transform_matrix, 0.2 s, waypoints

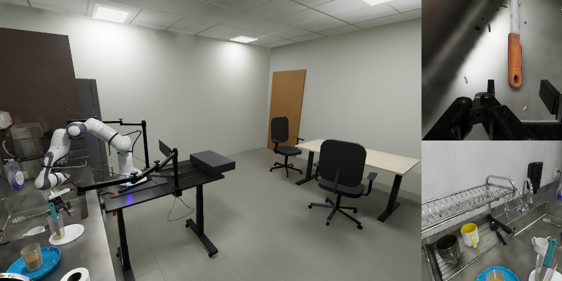R 453 32 77, -31 49 -82, 86 51 -2, 56. Camera 267 1637 984, -54 -80 -26, -83 56 0
matrix: -0.405 0.861 -0.308 0.453 0.710 0.509 0.487 0.032 0.576 -0.022 -0.817 0.077; gripper: 0.056

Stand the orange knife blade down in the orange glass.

matrix: -0.400 0.868 -0.293 0.454 0.701 0.496 0.512 0.047 0.590 -0.001 -0.807 0.062
